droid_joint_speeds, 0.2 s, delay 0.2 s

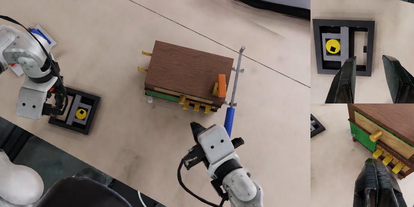R joints -28 -60 18 -35 56 42 17, 265 -51 113, 42 76 -49, 87 -49 0, 0. L joints -55 84 -57 14 -1 -70 -81, 174 249 57, -28 -11 -95, -29 96 -3, 31. Camera 146 -27 832, 17 10 -98, 50 -87 0

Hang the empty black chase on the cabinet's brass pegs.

[0.00, 0.00, 0.00, 0.00, 0.00, 0.00, 0.00, 1.00, 0.04, 0.00, -0.03, -0.11, 0.38, 0.04, 0.28, 0.63]
